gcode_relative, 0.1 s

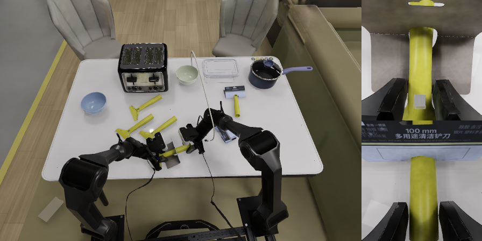R 322 -31 33, -19 47 -86, 95 31 -4, 29. L 289 80 27, 16 -53 -83, -96 -29 1, 23. Camera -86 27 906, 54 -4 -84, -6 -100 0

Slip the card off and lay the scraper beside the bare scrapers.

T1 G91 G1 X0.1 Y0.0 Z0.4 A0.1 B-0.1 C-0.2 S43.7
T2 G91 G1 X0.3 Y-0.5 Z0.5 A-0.2 B0.2 C0.0 S0.0
